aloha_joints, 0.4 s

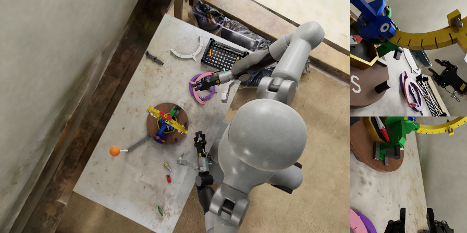R joints -34 76 -30 -108 -26 -11 -33, 292 -229 138, 73 60 -32, 49 -13 86, 31. L joints 22 38 50 -91 -67 -13 -32, 169 -2 73, 50 -85 -16, -36 -37 86, 25. Camera 256 127 1434, 6 -12 -99, -91 -42 0
[0.375, 0.657, 0.870, -1.580, -1.174, -0.225, -0.559, 0.35, -0.600, 1.334, -0.529, -1.884, -0.457, -0.184, -0.584, 0.45]

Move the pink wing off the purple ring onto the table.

[0.375, 0.657, 0.870, -1.580, -1.174, -0.225, -0.559, 0.36, -0.710, 1.736, -0.540, -2.069, 0.075, -0.139, -0.575, 0.45]
